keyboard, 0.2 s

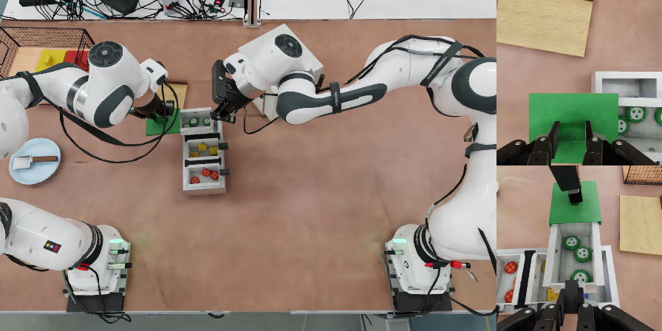R -102 839 480, -57 82 -4, -7 0 100, 17. L -282 840 472, 4 99 14, 100 -5 8, 32. Camera 1044, 0 94 34, 100 0 0

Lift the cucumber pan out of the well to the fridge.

R> s2 x17 L> d4 x32
